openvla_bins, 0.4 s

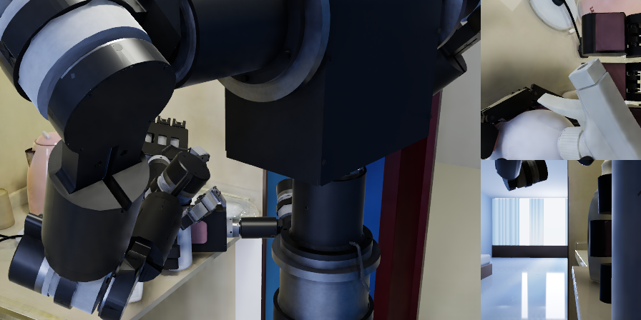R -151 158 1455, -55 -57 -61, -67 74 -9, 12, tips -24 93 158, -25 111 140, -33 129 115, -28 152 92. L -150 45 1484, 63 18 75, 71 23 -66, 13, tips -20 -100 154, -25 -128 145, -39 -130 108, -40 -146 81. Base. Camera 757, 0 -94 -34

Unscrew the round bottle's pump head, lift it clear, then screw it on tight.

113 124 130 128 183 148 23 127 128 127 128 128 128 128 128 128 128 128 128 127 127 128 127 109 123 24 127 128 128 128 128 128 128 128 128 128 128 128 128 128 128
